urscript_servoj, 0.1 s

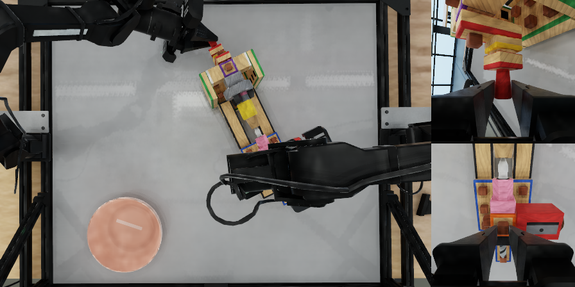R joints 7 103 87 -73 0 -109, -35 -123 143, -1 0 -100, 42 -91 0, 13. L joints 42 123 65 19 43 -77, 238 5 81, -14 -89 -44, -20 46 -87, 18. Camera -5 -6 716, 1 1 -100, -1 -100 -1
servoj([0.1165, 1.7980, 1.5173, -1.2761, -0.0061, -1.9021]) # right
rq_move(213) # right
servoj([0.7369, 2.1436, 1.1430, 0.3303, 0.7584, -1.3524]) # left
rq_move(199) # left

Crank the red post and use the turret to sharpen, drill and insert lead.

servoj([0.1109, 1.8028, 1.5261, -1.2784, 0.0086, -1.9058]) # right
rq_move(255) # right
rq_move(255) # left
